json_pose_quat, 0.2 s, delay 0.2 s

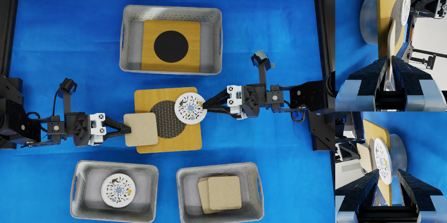R 14 -105 66, 2 92 -39, -1 -39 -92, 27. L -47 99 80, 10 -93 -35, 4 -35 93, 4. Camera -156 6 786, 21 -1 -98, 0 -100 1
{"right": {"position": [0.014, -0.105, 0.066], "rotation": [0.550, -0.835, 0.012, -0.004], "gripper": 0.027}, "left": {"position": [-0.047, 0.099, 0.080], "rotation": [0.567, 0.822, 0.046, 0.029], "gripper": 0.004}}

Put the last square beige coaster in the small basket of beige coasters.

{"left": {"position": [-0.069, 0.075, 0.124], "rotation": [0.575, 0.815, 0.058, -0.048], "gripper": 0.000}}
